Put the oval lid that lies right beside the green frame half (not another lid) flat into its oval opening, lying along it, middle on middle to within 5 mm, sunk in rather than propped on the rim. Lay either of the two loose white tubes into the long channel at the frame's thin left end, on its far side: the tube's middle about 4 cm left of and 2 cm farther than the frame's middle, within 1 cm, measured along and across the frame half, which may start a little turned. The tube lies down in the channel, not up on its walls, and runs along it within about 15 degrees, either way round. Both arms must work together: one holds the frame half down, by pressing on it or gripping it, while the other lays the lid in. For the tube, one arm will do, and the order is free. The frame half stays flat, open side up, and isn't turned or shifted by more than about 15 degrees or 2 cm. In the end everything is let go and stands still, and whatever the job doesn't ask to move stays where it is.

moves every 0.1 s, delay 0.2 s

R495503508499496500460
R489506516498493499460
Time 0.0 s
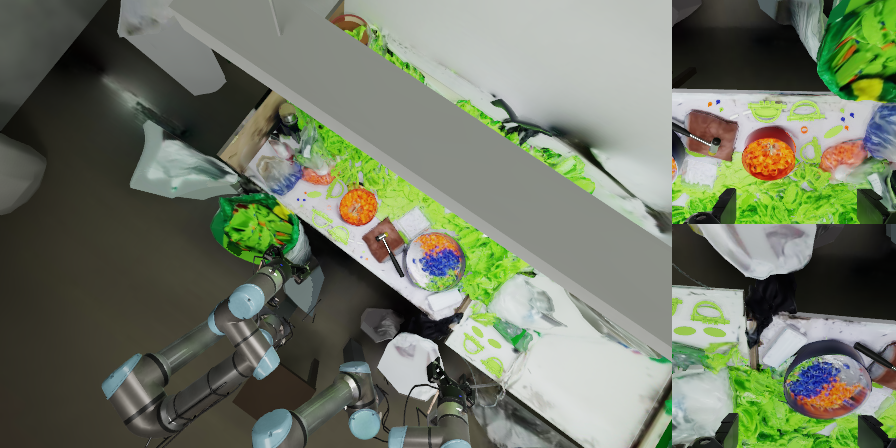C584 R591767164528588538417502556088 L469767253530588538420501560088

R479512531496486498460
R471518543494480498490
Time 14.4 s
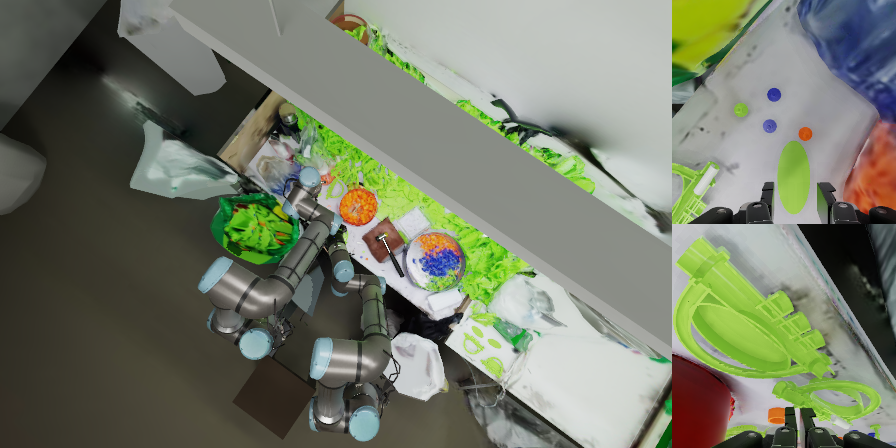C584 R493866291480567572404500473000 L476866321500600500494500600035

R501508500 L497519500
R500507500 L498516500
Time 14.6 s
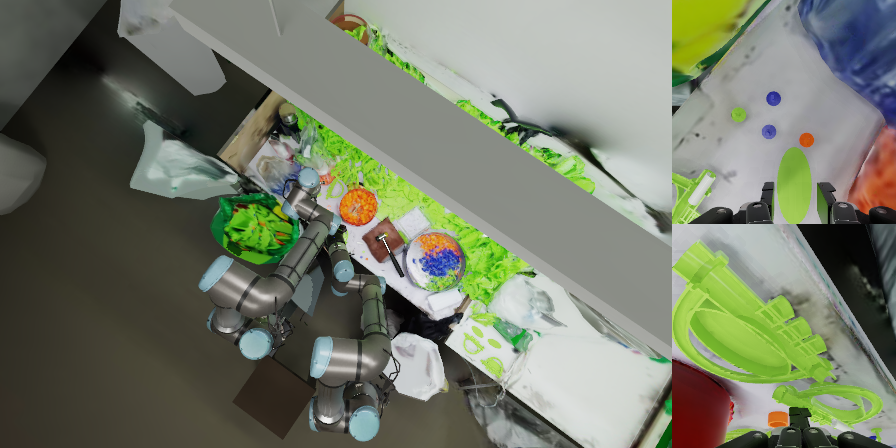C584 R493867291480567572404500473000 L475868321500600500494500600035

R500506500 L498511500
R500505500 L498508501
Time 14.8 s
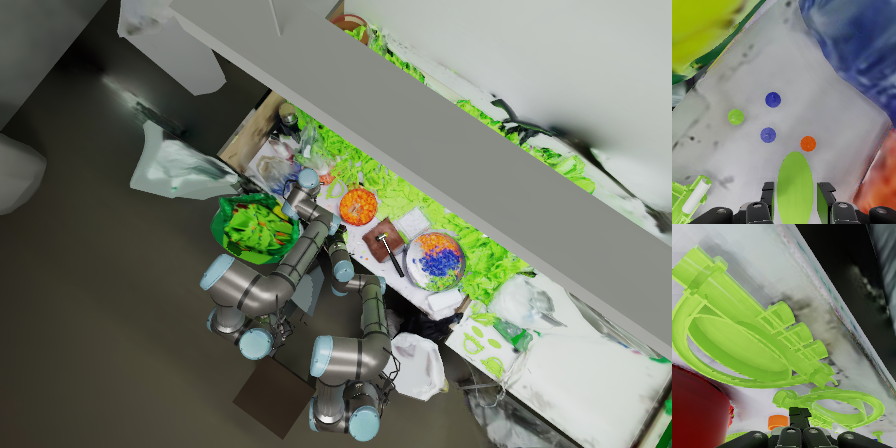C584 R493868291480567572404500473000 L475871321500600500494500600035

R500504500 L499505501
R500503500 L499503501
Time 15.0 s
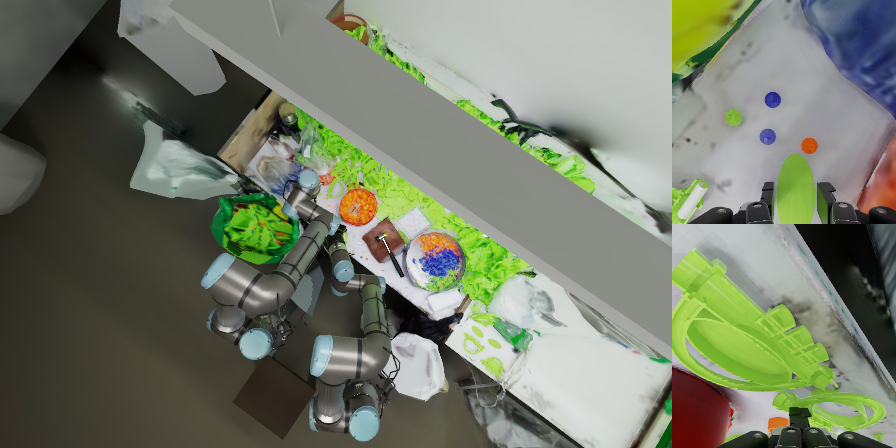C584 R493868291480567572404500473000 L475872321500600500494500600035

R500502500
hold
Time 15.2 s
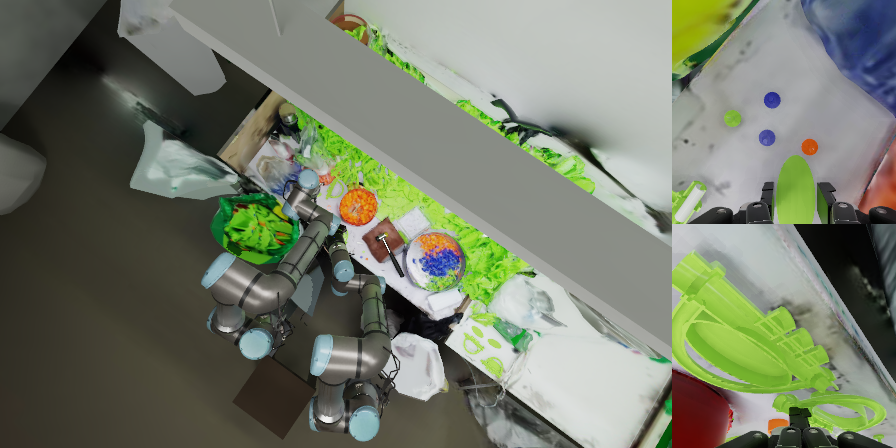C584 R493868291480567572404500473000 L475872321500600500494500600035

hold
R500501500
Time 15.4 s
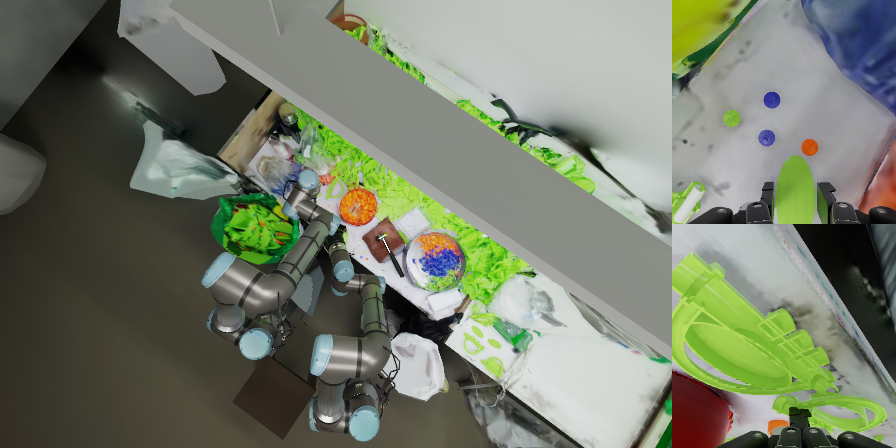C584 R493869291480567572404500473000 L475873321500600500494500600035

hold
R500501500
R500502500
R500502500
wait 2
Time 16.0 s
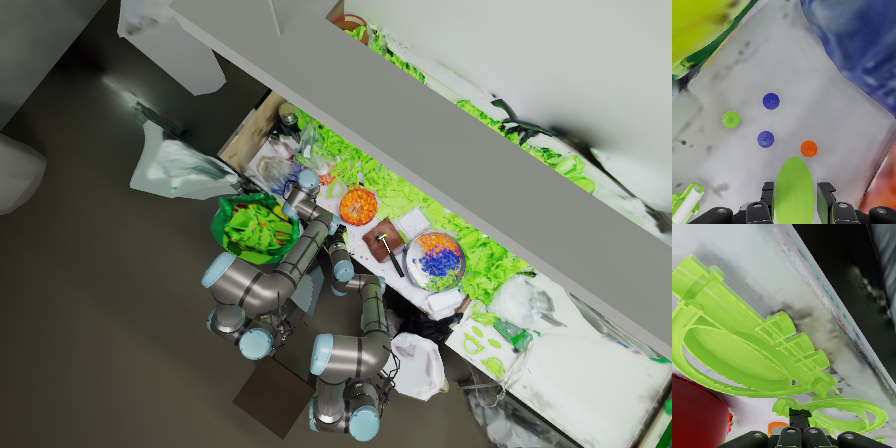C584 R493869291480567572404500473000 L475873321500600500493500600035

hold
hold
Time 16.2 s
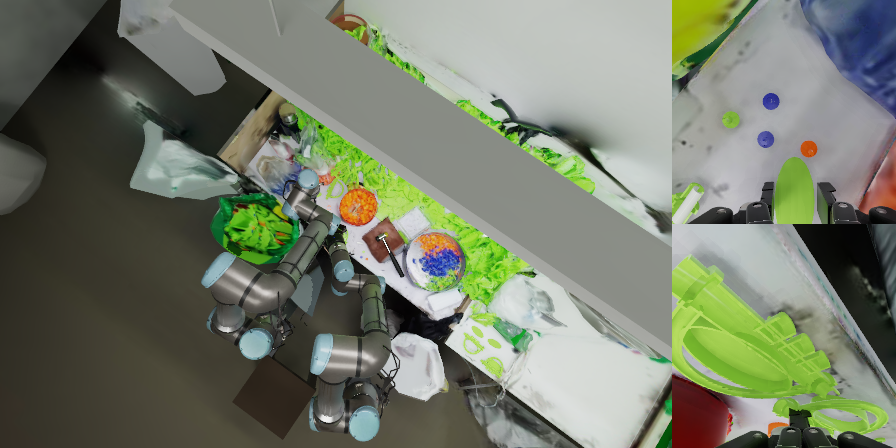C584 R493869291480567572404500473000 L475873321500600500493500600035

hold
L500499500500500500485
L500499500500500500485
L500499500500500500485
